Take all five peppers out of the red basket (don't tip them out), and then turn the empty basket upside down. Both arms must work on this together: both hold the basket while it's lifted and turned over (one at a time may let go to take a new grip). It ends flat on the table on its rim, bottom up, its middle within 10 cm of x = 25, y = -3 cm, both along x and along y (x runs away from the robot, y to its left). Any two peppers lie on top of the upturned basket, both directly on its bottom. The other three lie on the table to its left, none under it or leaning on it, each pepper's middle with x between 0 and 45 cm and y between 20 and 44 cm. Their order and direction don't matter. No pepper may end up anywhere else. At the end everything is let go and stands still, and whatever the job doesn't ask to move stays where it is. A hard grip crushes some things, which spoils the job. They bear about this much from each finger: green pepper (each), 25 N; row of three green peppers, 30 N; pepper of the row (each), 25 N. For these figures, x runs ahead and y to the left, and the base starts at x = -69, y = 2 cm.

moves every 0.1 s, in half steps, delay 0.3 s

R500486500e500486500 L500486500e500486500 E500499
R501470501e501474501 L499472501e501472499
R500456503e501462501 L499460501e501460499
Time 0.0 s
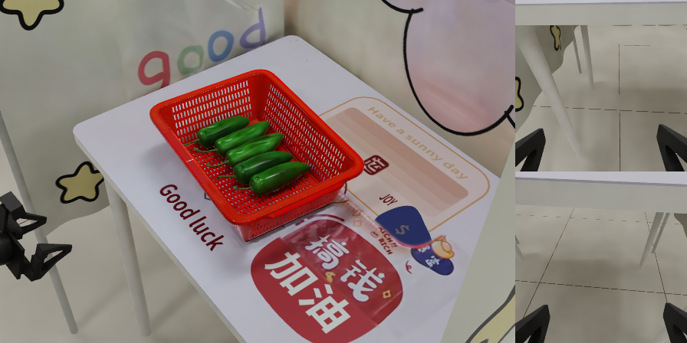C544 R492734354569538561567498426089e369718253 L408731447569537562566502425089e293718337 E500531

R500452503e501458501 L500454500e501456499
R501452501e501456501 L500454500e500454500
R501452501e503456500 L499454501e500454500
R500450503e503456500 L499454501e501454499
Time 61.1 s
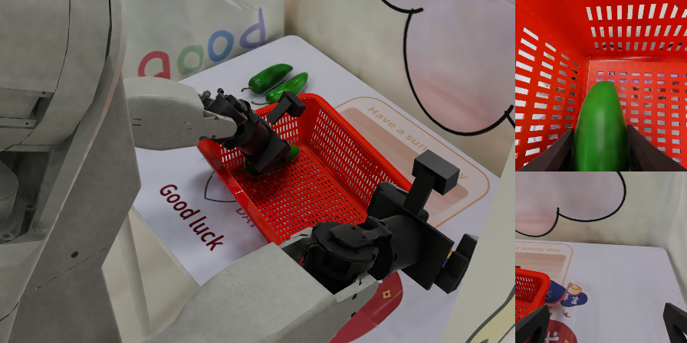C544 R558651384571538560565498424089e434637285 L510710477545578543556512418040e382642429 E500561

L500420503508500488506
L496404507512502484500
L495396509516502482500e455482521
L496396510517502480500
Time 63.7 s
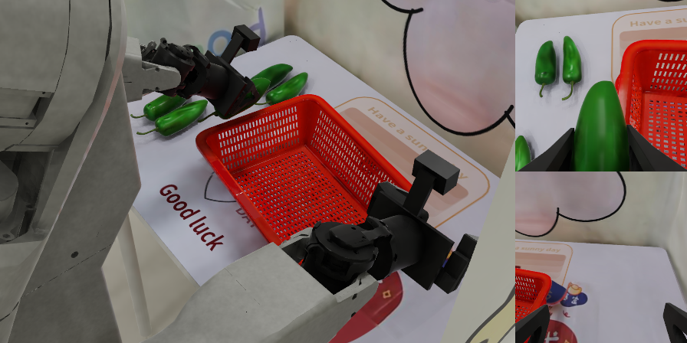C544 R558651384571538560565498424089e434637285 L490682492553563558566512426040e358634434 E500561

L456590520483492517500e513510485
L483608498479496518500
L499604492478496516500
L507576495486496509500
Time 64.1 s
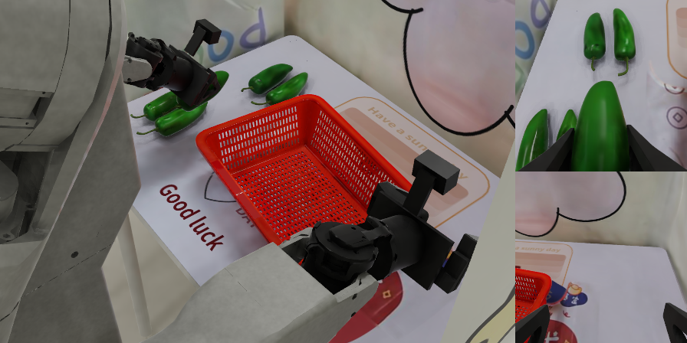C544 R558651384571538560565498424089e434637285 L474696502541571557572514432040e354633433 E500561

L508554497492498506500
L507530495
L507516495
L503504500500500500516
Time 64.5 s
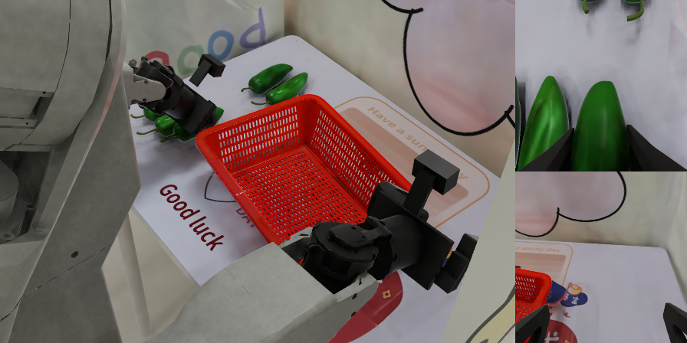C544 R558651384571538560565498424089e434637285 L474710501535578552572513432040e359635432 E500561

L504500498498500499516
L503498497498502499511
L504496495
L501482498
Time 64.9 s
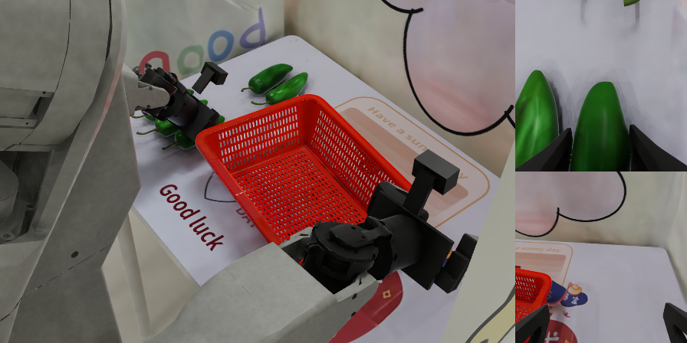C544 R558651384571538560565498424089e434637285 L474712501534578552572513432054e361636432 E500561

L501470496
L500436494502500491500
L495414493505500486500
L493390486508504475500
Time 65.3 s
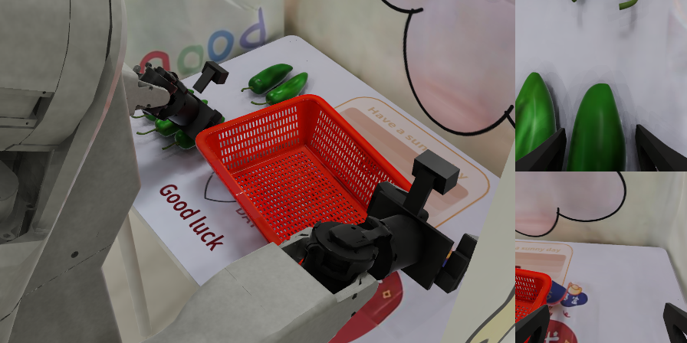C544 R558651384571538560565498424089e434637285 L476707501536578552572512432055e358635432 E500561

L494376479509508468500
L500382470509512471500
L504394469510514477500e447470493
L510424474506512487500e470482495
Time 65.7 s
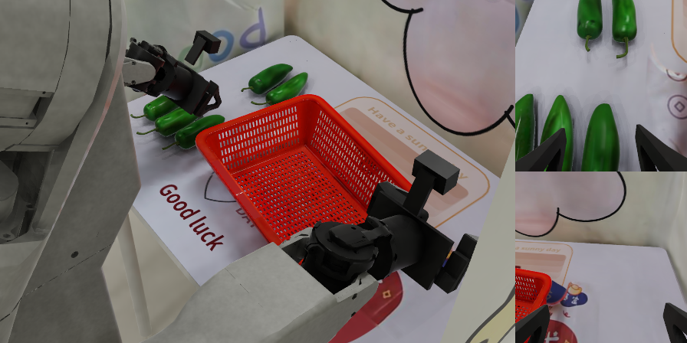C544 R558651384571538560565498424089e434637285 L476687500549567555572504431055e350632431 E500561

L507450483504508495500
L505480486
L500494494
L498502496
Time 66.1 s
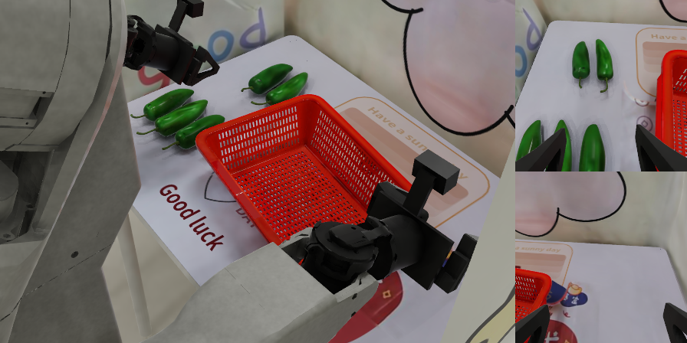C544 R558651384571538560565498424089e434637285 L477670496561558555567500426055e342627431 E500561

L500502494
L498502496
L498502496
L500502497
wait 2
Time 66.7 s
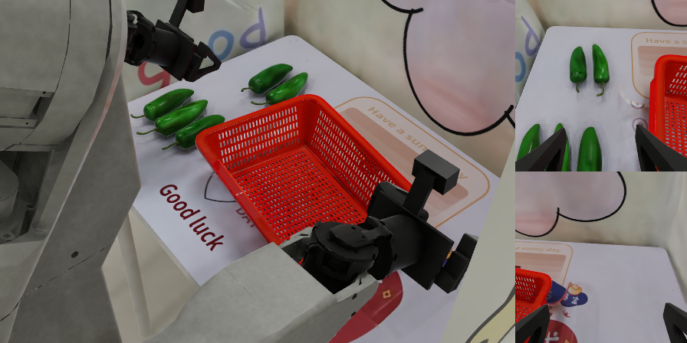C544 R558651384571538560565498424089e434637285 L477669496561557555566500425055e342627432 E500561

L504498498e501500498
L510496501501502498500e506502500
L521494503504506495500e511504502
L533488508507510492500e517506505
L545482510509514492500e526510507
L555480511512518492500e533514508
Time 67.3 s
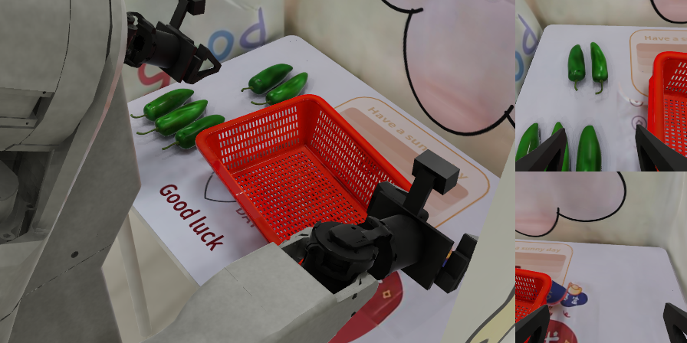C544 R558651384571538560565498424089e434637285 L479670495562557553564501423055e343627432 E500561

L563478507512520492500e539516510
L570478505512522492500e543516511
L575476502515526492500e548516513
L579476501517530493500e553516515
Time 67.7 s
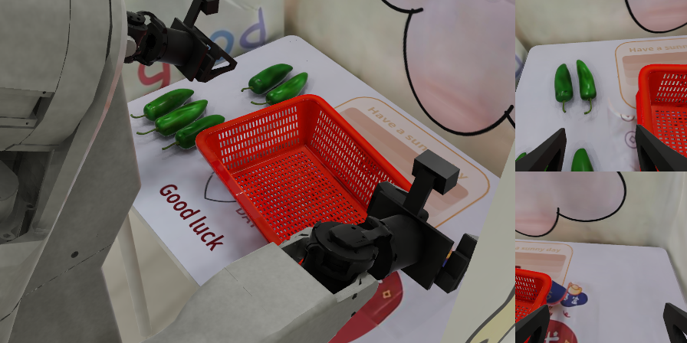C544 R558651384571538560565498424089e434637285 L488668496571551548554504416055e348630433 E500561

L581478496515532495500e558516516
L582482492515534498500e562516517
L583484488518538500500e566514518
L581490484519540503500e569512521
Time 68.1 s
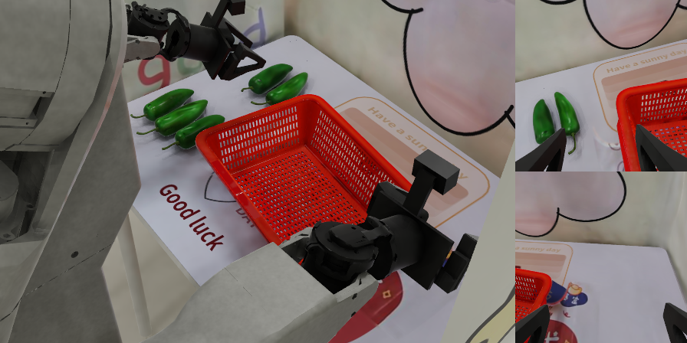C544 R558651384571538560565498424089e434637285 L503665495582544535533512407055e357633436 E500561

L578494484519538506500e572510521
L573498484519540512500e574506522
L567502482519540514500e575504524
L560504483518540516500e575500524
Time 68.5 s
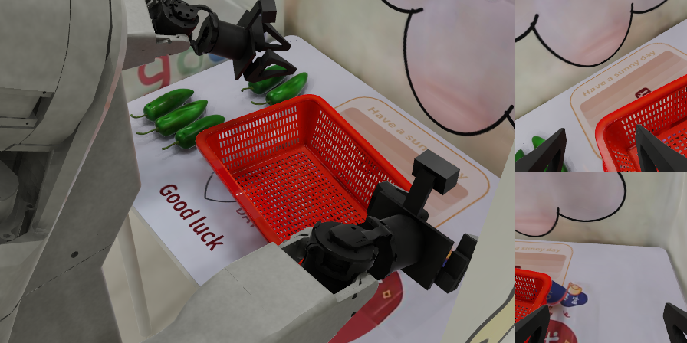C544 R558651384571538560565498424089e434637285 L517666490588545516504525403055e370636440 E500561

L553510485517540520500e578498523
L546514490519538524500e578496523
L539512495517534526500e577492522
L531510498516532527500e574488522
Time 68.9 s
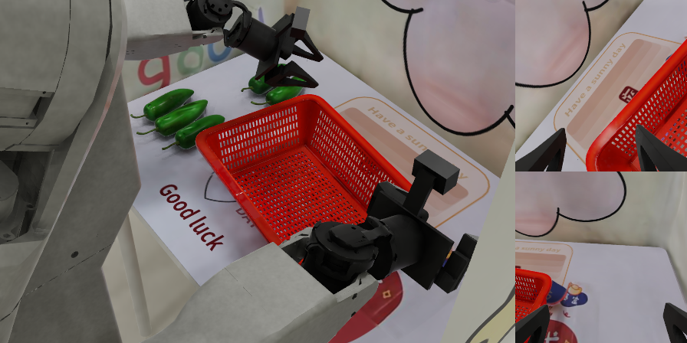C544 R558651384571538560565498424089e434637285 L527671485582557495471535411055e383636444 E500561

L522510506516530530500e572486521
L515508513516528530500e569484521
L512502516515526532500e568482520
L507498517513522530500e564480519
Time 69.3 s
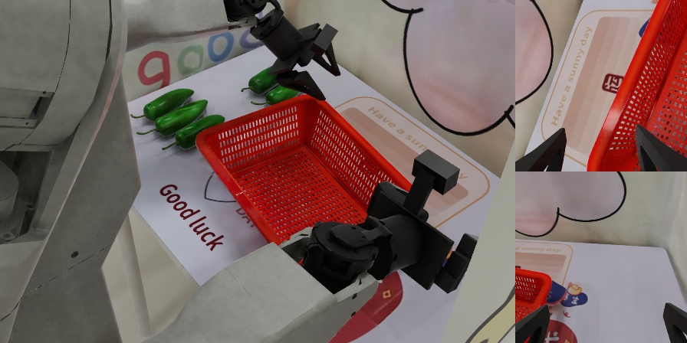C544 R558651384571538560565498424089e434637285 L531676484564576485442534426055e397635448 E500561

L504494520513520528500e558480516
L499492523513516528500e552480514
L496490523510512528500e548480513
L498486520509512524500e543482511
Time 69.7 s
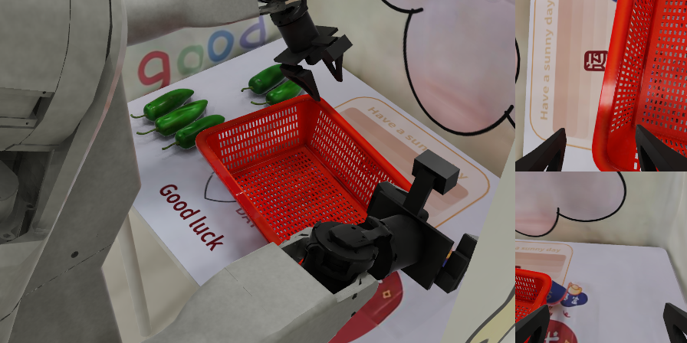C544 R558651384571538560565498424089e434637285 L530679487541590484424524440055e409632452 E500561

L500484518508510518500e536484510
L500484516508506515500e527486508
L498488511505504512500e520488504
L502492507503504505500e514492502
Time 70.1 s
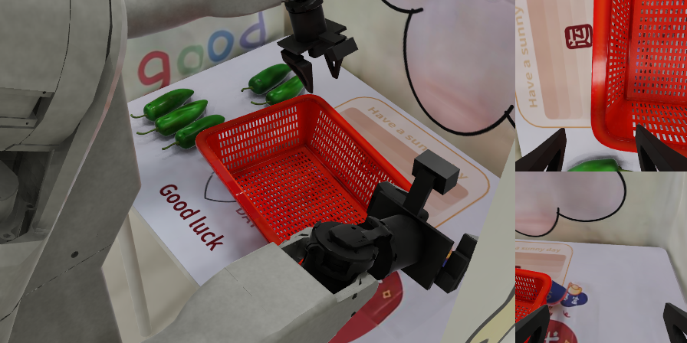C544 R558651384571538560565498424089e434637285 L528678491522597488416513447055e417630454 E500561

L504492501e507496501
L503494500
L503496500
L503496500
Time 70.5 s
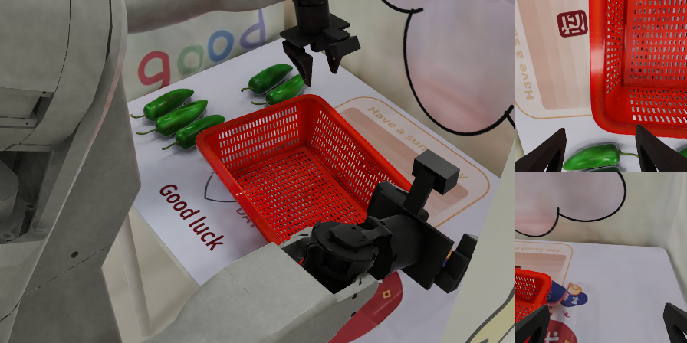C544 R558651384571538560565498424089e434637286 L527677493517598490414509449055e420628455 E500561

L503496500
L503496500
L501496498
L500496500
L502496501
hold
R500498503e502498501
R501500511498496499500e503500505
R501502520497492497500e509504511
R503502530497490497500e515508516
R503504540497486495500e518510522
R502506549495482493500e523512528
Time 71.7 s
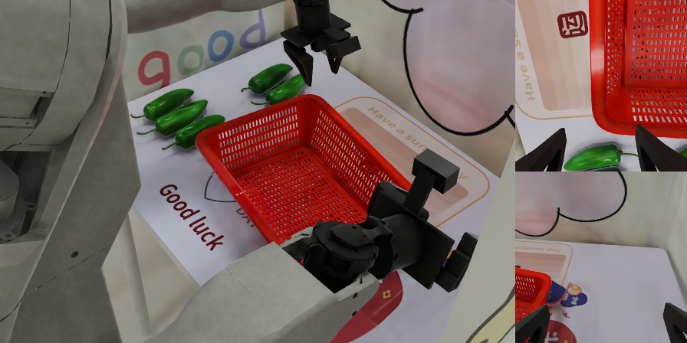C544 R558652386570538561567496426089e435638286 L528677493517598490414509450055e420628454 E500561

R502512555494480495500e528514532
R501510565492478493500e531516538
R502512571490476494500e534516543
R499514574490474494500e536516547
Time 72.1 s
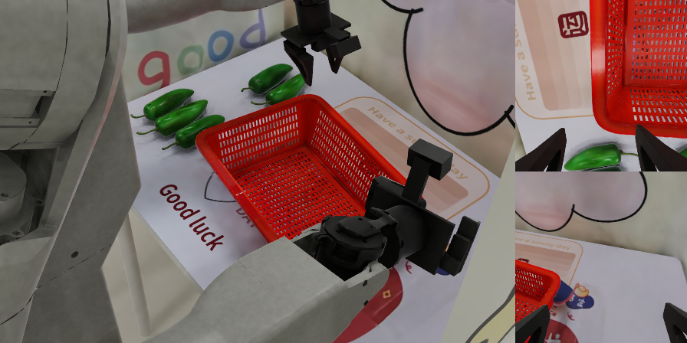C544 R558655394563539567575490435089e439640291 L528677493517598490414510450055e420628455 E500561

R498516575490472494500e539516550
R496520577487470494500e542514553
R496522577484470494500e545514555
R496522577481470494500e548512558
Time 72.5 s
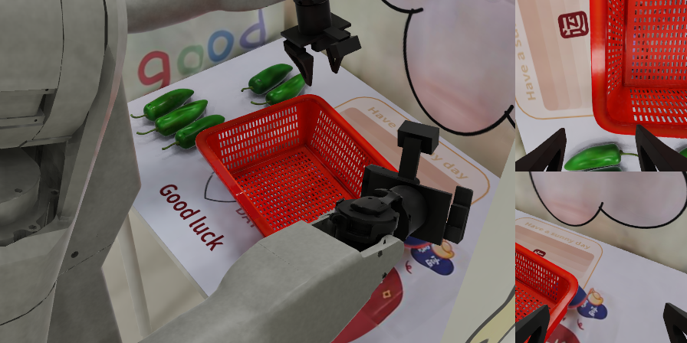C544 R557660410549543576587481455089e447644300 L528677493517598490414510450055e420628455 E500561

R495524575480468496500e549510559
R495524570477468496500e551508561
R497524564477470496500e551504561
R498522560476470497500e551502561
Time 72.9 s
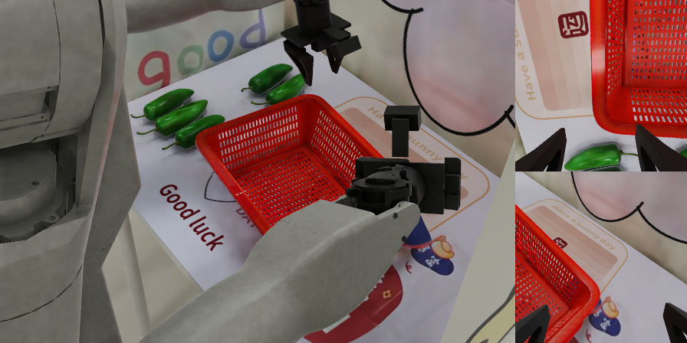C544 R555666422534552578594474477089e455646309 L528677493517598490414510450055e420628454 E500561

R498522554473470497500e552498562
R502520549471474496500e552496562
R503516542472476499500e551492561
R505514534470476500500e548490561
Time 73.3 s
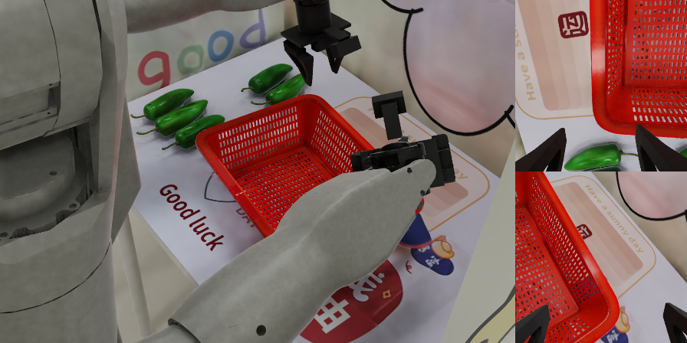C544 R554674434516569570595470507089e466647322 L528677493517598490414510450055e420628454 E500561

R510510528470478500500e548488558
R511504523472482499500e545486555
R510500519472484499500e540486551
R511498515472484499500e538484547
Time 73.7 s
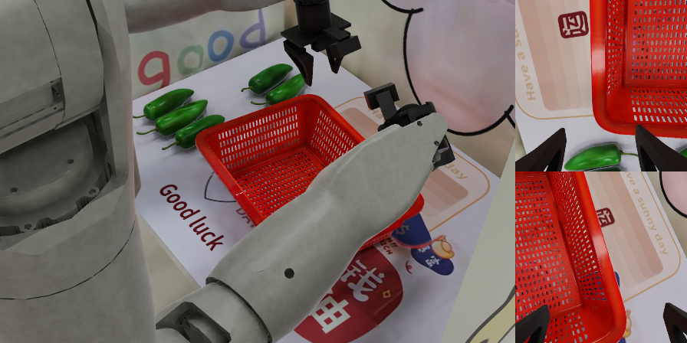C544 R554678438506582557593474527089e474646331 L528677493517598490414510450055e420628454 E500561

R512496511473486500500e537484546
R515490508476490500500e534482540
R513488506479492500500e529484536
R509490505482494500500e523484531
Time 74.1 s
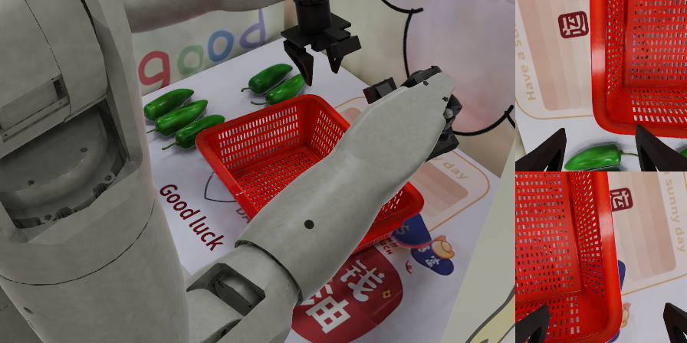C544 R556680440500593536589483543089e482644341 L528677493517598490414510450055e420628454 E500561

R507490504484494500500e519486527
R506490502486496501500e516488522
R506490502490498499500e512490516
R503490505e506492511
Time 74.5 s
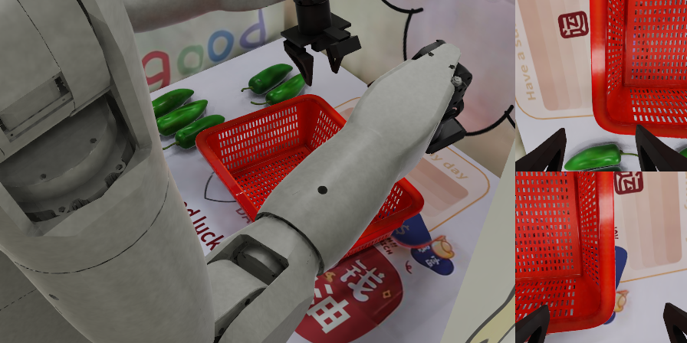C544 R558679439499597524587489548089e487642346 L528677493517598490414510450055e420628454 E500561

R499494504e503496505
R496498502
R496498502
R496498502
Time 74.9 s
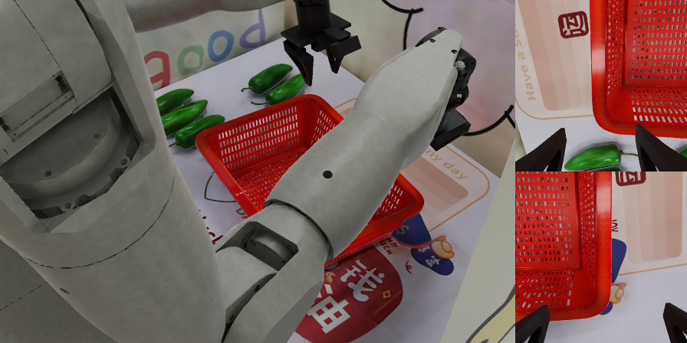C544 R560677440500598520586490549089e489641348 L528677493517598490414510450055e420628454 E500561

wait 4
R500506503499498502495 L501506498499500502500
R500512503497498503495 L503512500
R503528508498500506488e528492495 L508528497498500506500
R507536514496500507488e537490498 L514542493496500507500
R515544508495500503488 L518550492495500506500e530486502
R523548501496504502488 L516550490496500505500e528486501
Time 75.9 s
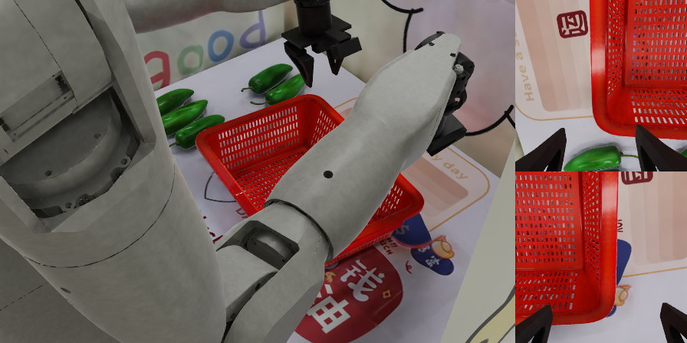C544 R557681441495598519586494551080e490640349 L528679493515598489414508449055e422628454 E500561

R510546504497502503488 L510544495
R503544505499500502492e520494496 L506542500
R498528509e521494489 L504530495
R504516501 L501522493
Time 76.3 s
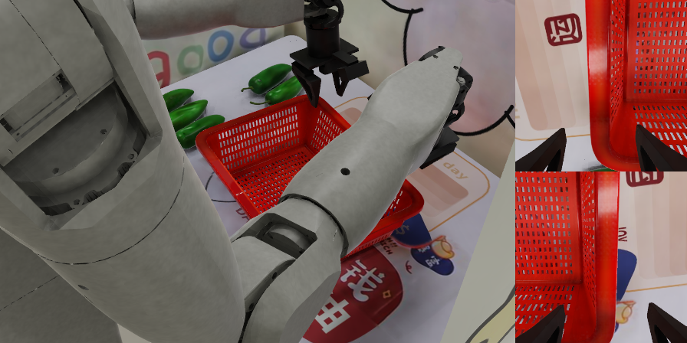C544 R559691442493599516587498550059e494639350 L531690492512598487414504449055e426627454 E500561

R519504493500504497494 L500510497499502502494
R518498495500502497494 L500504497499500502494
R510496498500500500488 L500500500500500500488
R508496497500500500488e519496487 L501498498500500500488
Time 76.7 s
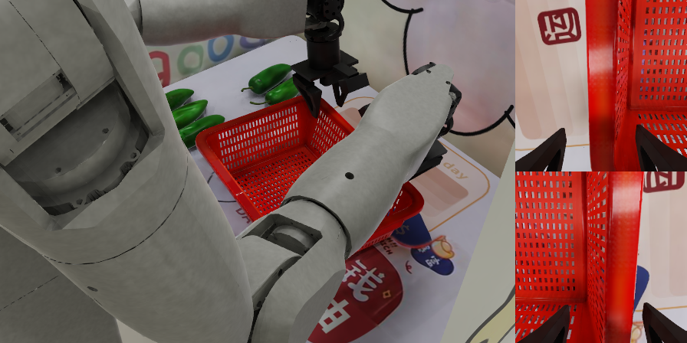C544 R557696444492598516586498551054e495639349 L532695491512598486414503450053e428627452 E500561

R508496497500502497488e518496486 L498498499500500500488
R514496493500502497488 L498498499500500500488
R510496495500502500488 L498500499500500500488
R500498500500500500488 L498500499500500500488
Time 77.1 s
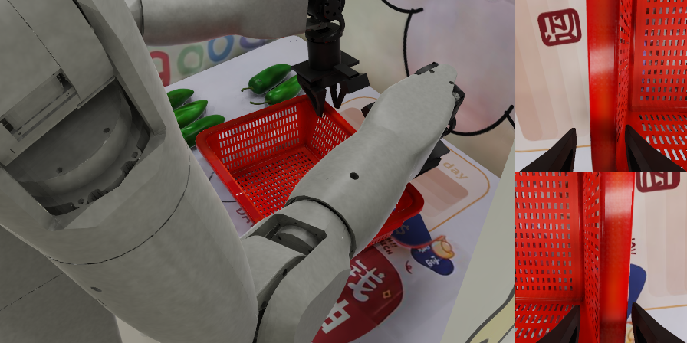C544 R557696445492598516586499551037e496638349 L532695491512598486414503450035e429627452 E500561

R499496502500500500488 L500498500500500500488
R499496502500500500488 L500498500500500500488
R499498502500500500494 L500498500500500500494
R500498500500500500494 L500498500500500500494
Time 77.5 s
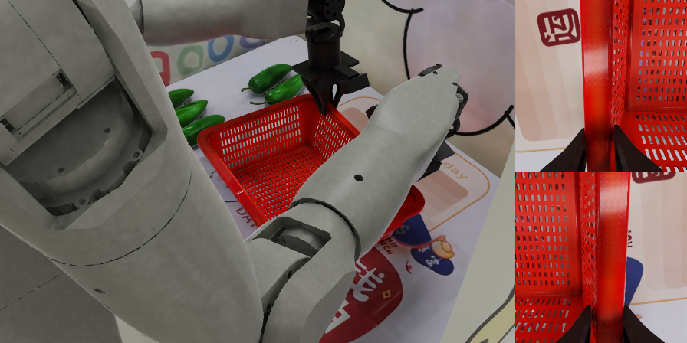C544 R559696444493598516586498550022e497638348 L532695491511598486414503450021e429627452 E500561

R499496502500498500494 L500498500500500500494
R499486502501498498504 L498486499501498498504
R500476500 L498476499
R498454499504498493500 L498454496502498494500
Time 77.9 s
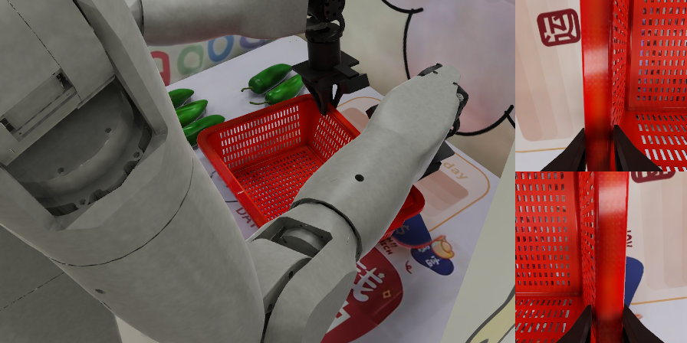C544 R559696444493598516587499550022e498638348 L532695491511598486414503450021e428627452 E500561

R496438499505496491500 L493438496505496491500
R491428498508496491500 L489426491506496487500
R491426498509496489500e512504462 L487424491506496487500
R491428495510494485504e513504458 L484428491508494485500
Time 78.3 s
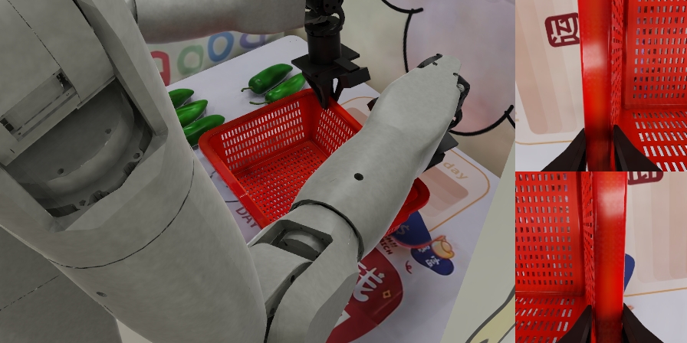C544 R560688443498598518586493551021e498639345 L532687490515598489414507449020e424628453 E500561

R491430492510494485500 L482430490510494482504
R495434490517494475500 L485430487518494473500e424510502
R494436492522494466500 L482432487522494466500e412514494
R487442494527492463504 L477438487526492462500
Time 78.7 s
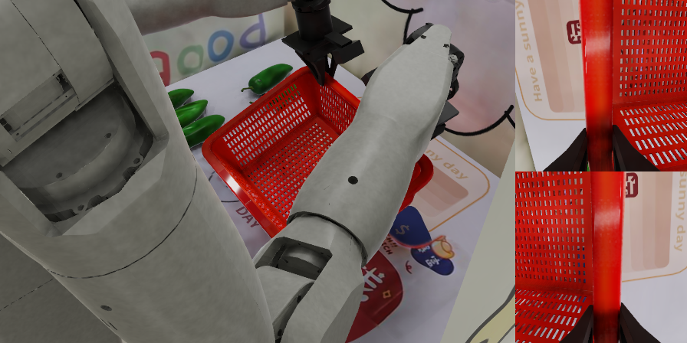C544 R560671444509596527581477553019e498641337 L529671489529596498419524447019e411631454 E500561

R485450492529492461500 L472446486527492460500
R488458489530492460500 L475456483530492457500
R486466488530494460500 L476464482531494458500
R486480488530494460500 L475478483531494458500
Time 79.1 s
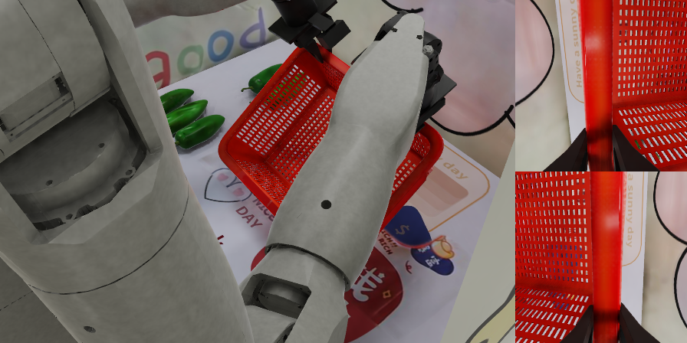C544 R560658444534581547567444549019e492644325 L527658487555581519433557451019e395634449 E500561

R486488488531494458500 L475488483531494458500
R486486488532494461500 L476486482532494461500
R488480489532494461500 L478476483530494463500
R492478491530496463500 L482476487530494463500
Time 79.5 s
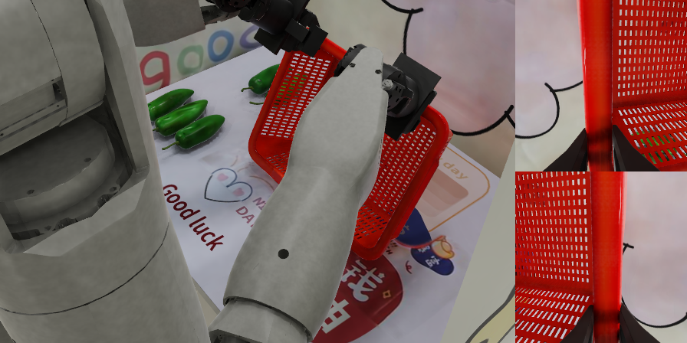C544 R559653443552557564545418536019e485646314 L525652486574556537455582464019e381638440 E500561

R494480495530496463500 L487480491530496463500
R494498495529498467500 L489498491529498467500
R494510495528498468500 L492510493528498468500
R497520495525498471500 L495520496524498473500
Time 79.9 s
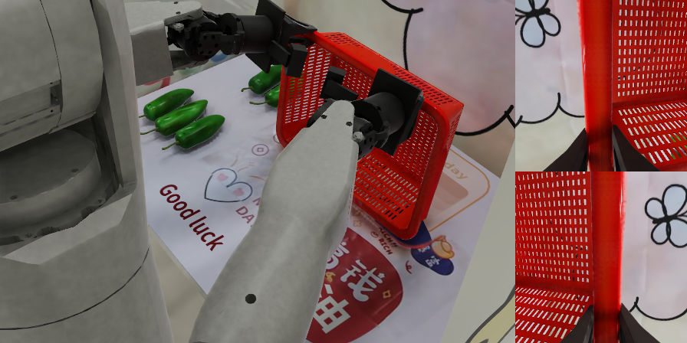C544 R557647442561523576518403515019e477646304 L522647483584522550483597485019e372640429 E500561

R501522496522500474500 L497522500522498474500
R501522498520502477500 L500520500519500479500
R500520500517502480500 L499518504517500480500
R502508501509502489500 L502506504508500491532
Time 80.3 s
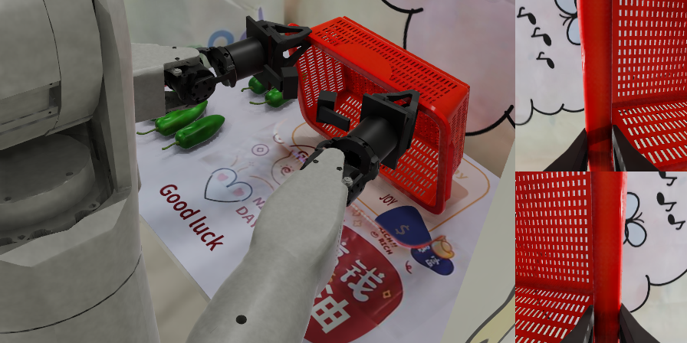C544 R557649441562494578496400496019e474646302 L521649482585493552505600505019e371642422 E500561

L503498505499500502532
R503488500 L503488505493500508522
R502482501 L500492506492498509500
R502482501 L498498506479498524500
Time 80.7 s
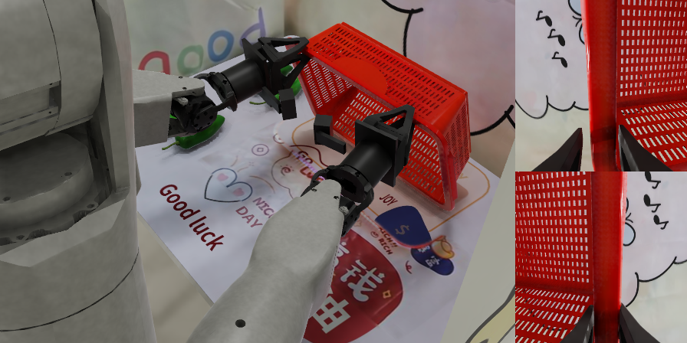C544 R556655441561485578489401490019e473646304 L521653482585486551511599510048e372643420 E500561

R502486501 L496500505466498539500
R503490500 L495486503461500541500
R503494500 L495484506476500527500
L499484510476500527500
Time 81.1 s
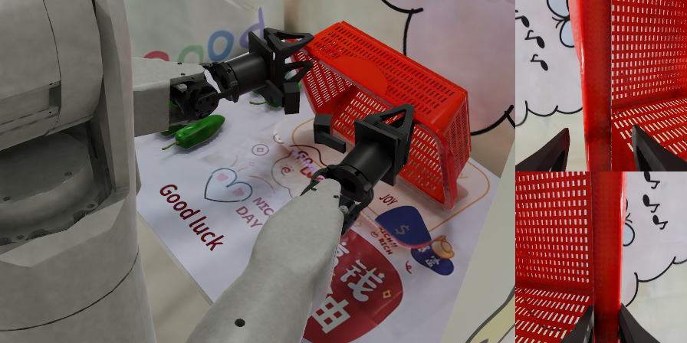C544 R556653441561484577488401489019e473646304 L521655481585514551489599490049e371642423 E500561

L498496509479498524500
L498488509476498527500
L499488507480498523500
L501484508475500529500
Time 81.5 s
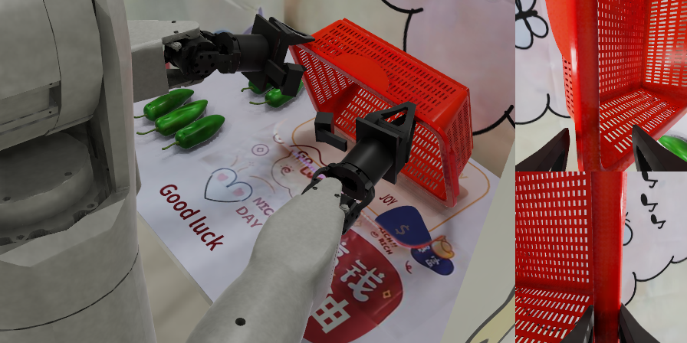C544 R556653441561484577488401489019e473646304 L520655481580538546471592475049e372641428 E500561

L499490507480500523500
L502484510474498530500
L500490506466498539500
L506486505472500532500
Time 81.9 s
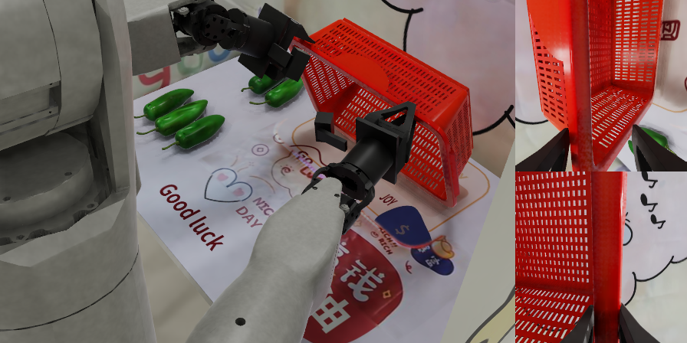C544 R556653441561483577488401489019e473646304 L520655480570560538454579460049e378639435 E500561

L510476516476498527500
L499492507466498539500
L500498503471500533494
L509482514484498518494
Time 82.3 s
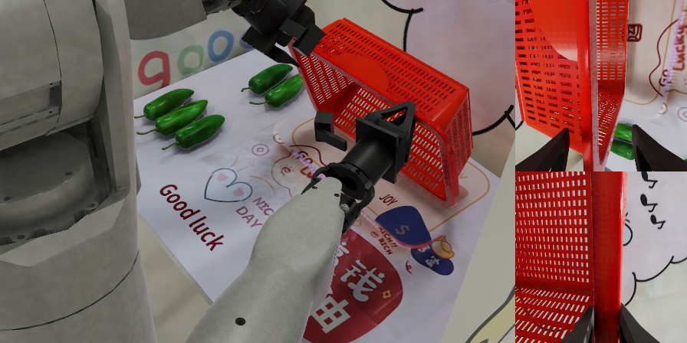C544 R556653442561483577488401489019e473646304 L518655480548585519435550443049e389636446 E500561

L506488508492498509488
L503496497495500503488
L500500494496500502488
L498500496499500501488
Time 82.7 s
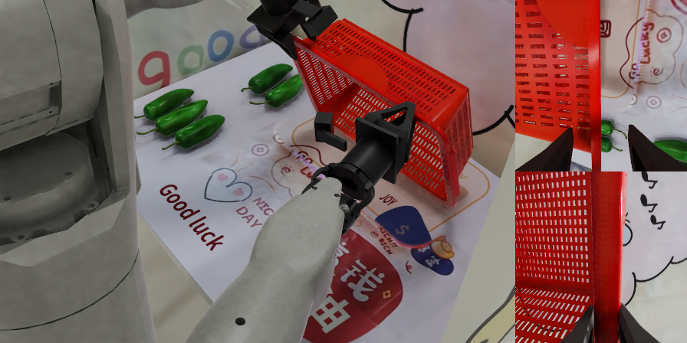C544 R556653442561483577487401489019e473646304 L518653482537592511430536438039e396633452 E500561

L499500499499500501488
L499498499499500501488
L500498500499500501490
L500498500500500500492
